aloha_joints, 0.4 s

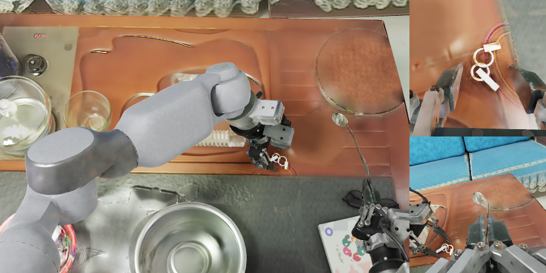R joints -93 56 26 117 34 -6 9, 449 -238 208, 92 19 -34, 17 -98 -8, 5. L joints 5 -86 51 -38 -11 10 54, 534 -81 14, -5 -46 -88, -99 11 0, 52. Camera 120 3 1125, 36 7 -93, 20 -98 0
[0.092, -1.499, 0.891, -0.664, -0.189, 0.174, 0.944, 0.59, -1.630, 0.977, 0.455, 2.037, 0.586, -0.112, 0.151, 0.06]

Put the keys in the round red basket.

[0.092, -1.499, 0.892, -0.664, -0.189, 0.174, 0.944, 0.12, -1.630, 0.977, 0.455, 2.037, 0.586, -0.112, 0.151, 0.00]
